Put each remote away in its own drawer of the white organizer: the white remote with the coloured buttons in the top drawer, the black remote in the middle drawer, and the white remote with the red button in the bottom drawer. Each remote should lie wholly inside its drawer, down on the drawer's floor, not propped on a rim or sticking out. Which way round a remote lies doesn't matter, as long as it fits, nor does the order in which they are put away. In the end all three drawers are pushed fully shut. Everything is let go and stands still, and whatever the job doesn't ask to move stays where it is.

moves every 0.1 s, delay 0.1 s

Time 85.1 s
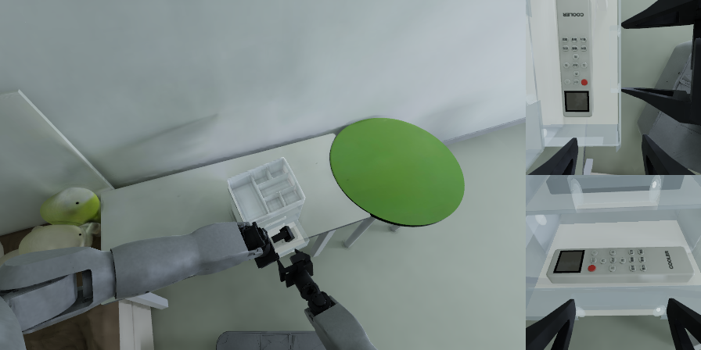C558 R521737314462542583591503540072e577649189 L504720308523597511541501409052e404619259 E500558

R491505518 L474497483e475487491
R488506520 L471494478e471484488
R491503516 L474498487
R492503515 L474497491
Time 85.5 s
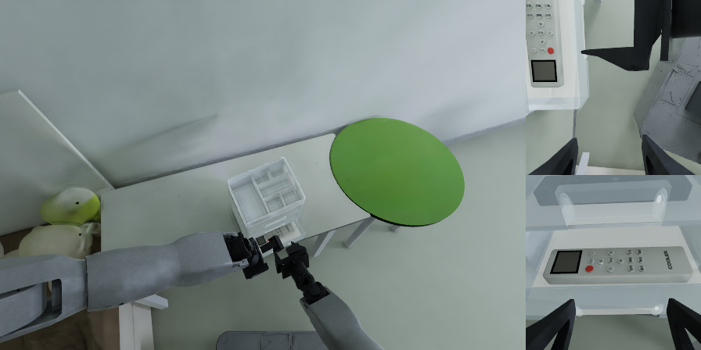C558 R519738321462542583592503540072e574650195 L495719300523597510541499409052e395614255 E500558

R491504516 L474494488
R489506518 L471492480
R491503514 L476498487
R492503512 L474500485
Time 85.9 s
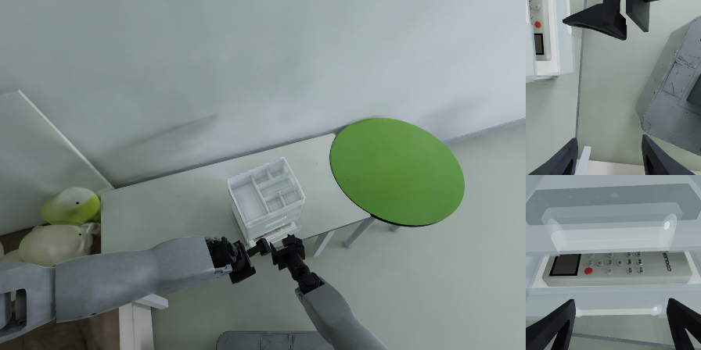C558 R516738327463542583592503540072e571651201 L485715297523597511542501409052e387609250 E500558

R493505510 L474497482
R494506507 L479495483
R494504508 L478499487
R494504508 L482499490
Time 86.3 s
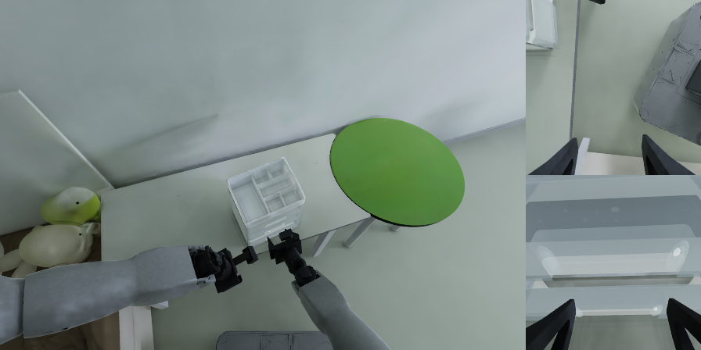C558 R514738332463542583592503540072e569651205 L476714291523597511542501409052e381605245 E500558

R495504504 L491499494e493499489
R497504501 L498500496e498502492
R502506492 L501503495
R506507484 L501502496
